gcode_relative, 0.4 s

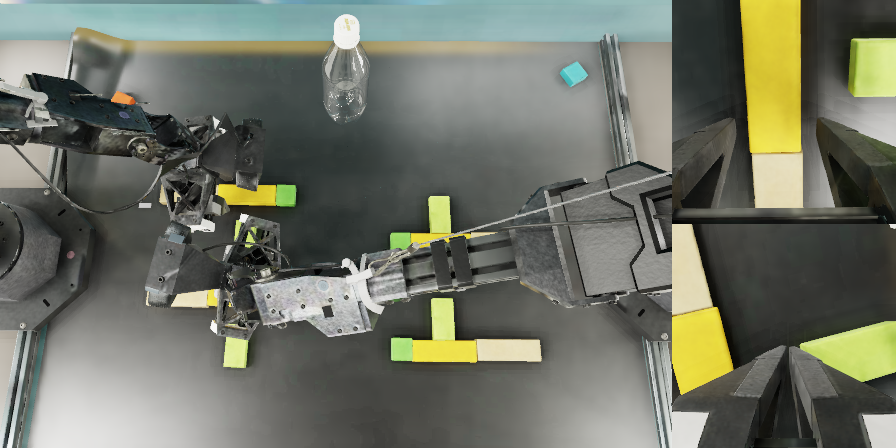R -8 151 22, 30 40 -86, 95 -24 22, 0. L 102 172 19, 0 -26 -97, -100 2 0, 43. Camera -134 0 704, 27 1 -96, 2 -100 -1

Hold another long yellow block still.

T1 G91 G1 X2.4 Y-0.5 Z-0.7
T2 G91 G1 X0.0 Y0.0 Z0.0 A0.0 B0.0 C0.0 S33.9
